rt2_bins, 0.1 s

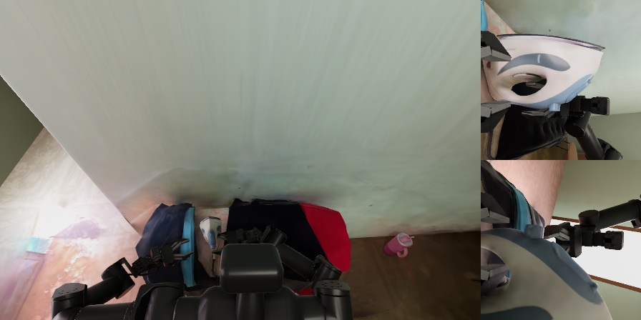R 315 145 99, -18 97 -18, 96 21 20, 51. L 301 256 119, 44 -88 -19, -89 -41 -18, 50. Camera -64 31 1183, 64 -1 -77, 0 -100 1

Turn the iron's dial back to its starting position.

0 128 128 129 129 127 128 130 128 128 128 128 128 128 129
